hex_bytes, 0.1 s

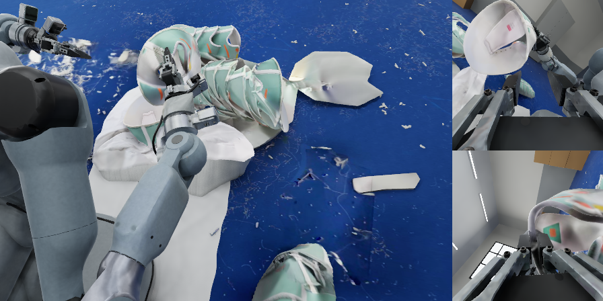R -147 465 658, -21 -23 95, 22 94 28, 9. L -411 528 723, 90 1 -43, -32 -65 -69, 40. Camera 1053, 1 81 59, 100 -1 0

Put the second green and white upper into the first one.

74578F8A48B47A87F0FFF88282F8917507F47EC9AD
